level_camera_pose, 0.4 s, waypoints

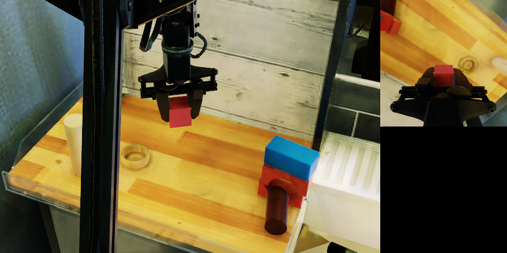R -15 437 568, 0 100 -2, -98 0 -19, 29. Camera 534, 0 64 77, 100 0 0
R496609392500600498402500481029

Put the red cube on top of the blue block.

R518601381500600500404500527000
